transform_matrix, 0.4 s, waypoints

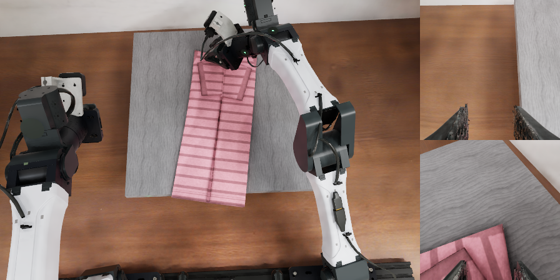R 574 8 138, 30 72 -62, 90 -43 -7, 34. L 358 281 255, 73 4 -68, 2 -100 -3, 33. Camera 24 24 911, 36 0 -93, -4 -100 -1
right matrix: 0.321 0.899 0.299 0.574 0.539 -0.433 0.722 0.008 0.779 -0.070 -0.624 0.138; gripper: 0.034
left matrix: 0.678 0.022 0.735 0.358 -0.007 -0.999 0.037 0.281 0.735 -0.030 -0.677 0.255; gripper: 0.033

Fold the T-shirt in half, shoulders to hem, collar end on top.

right matrix: 0.284 0.895 0.344 0.585 0.530 -0.445 0.721 0.009 0.799 -0.023 -0.601 0.156
left matrix: 0.721 -0.027 0.692 0.344 -0.019 -1.000 -0.020 0.287 0.692 0.001 -0.721 0.233; gripper: 0.034
